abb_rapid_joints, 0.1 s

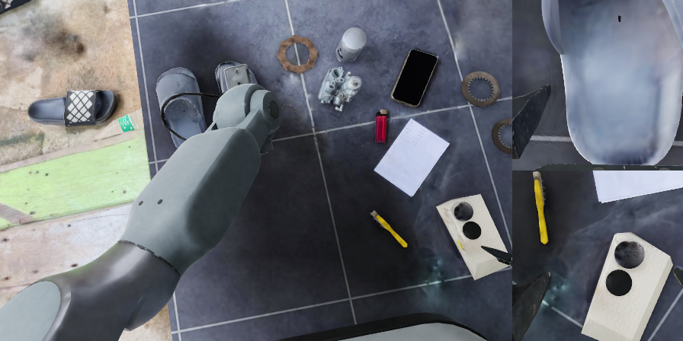R joints -28 7 -72 118 64 -17 17, 203 -307 153, 25 17 -95, 56 -83 0, 101. L joints 21 -73 46 -49 -96 31 -37, 543 132 15, 27 1 -96, 3 -100 -1, 100. Camera 323 139 714, 14 -2 -99, -19 -98 -1
T_ROB_R: MoveAbsJ [-27.6,6.6,-72.1,117.5,64.2,-16.8,17.1], vmax, fine, tool0;
T_ROB_R: g_MoveTo 101.0;
T_ROB_L: MoveAbsJ [21.3,-72.7,45.8,-48.8,-96.3,30.6,-37.3], vmax, fine, tool0;
T_ROB_L: g_MoveTo 100.3;

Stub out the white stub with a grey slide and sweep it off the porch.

T_ROB_R: g_MoveTo 101.4;
T_ROB_L: MoveAbsJ [20.7,-68.6,43.6,-58.4,-99.8,32.5,-44.1], vmax, fine, tool0;
T_ROB_L: g_MoveTo 101.4;
